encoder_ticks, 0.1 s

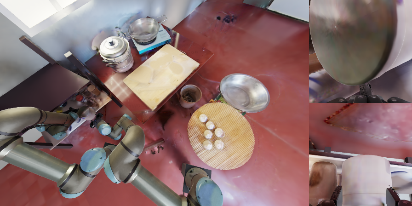R joints 155 -16 66 -198 -85 -3, 247 613 101, 26 80 -53, -95 31 0, 59. L joints 155 -39 112 -180 -132 -15, 293 830 76, 69 -8 -72, -68 24 -69, 0. Camera 158 -78 1029, 34 17 -93, 22 -97 -10
3814,1868,2797,-205,1083,2014,59,3813,1602,3318,-2,545,1878,0

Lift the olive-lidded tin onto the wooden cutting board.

3823,1950,2694,-188,1076,2021,60,3813,1604,3309,23,547,1881,0
